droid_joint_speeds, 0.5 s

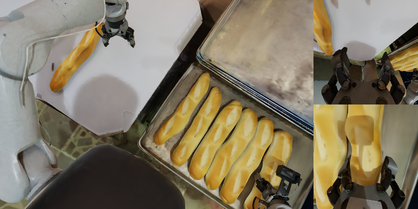R joints -69 17 45 -120 9 14 18, 376 -428 21, 57 6 -82, 11 -99 0, 94. L joints 133 66 -104 -64 -74 24 -73, 483 343 157, -13 -5 -99, 45 -89 -1, 90. Camera 208 -10 890, 20 13 -97, 56 -83 0

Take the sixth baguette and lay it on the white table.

[0.00, 0.00, 0.00, 0.00, 0.00, 0.00, 0.00, 0.23, 0.07, 0.31, -0.14, 0.28, -0.25, 0.52, -0.08, 0.25]
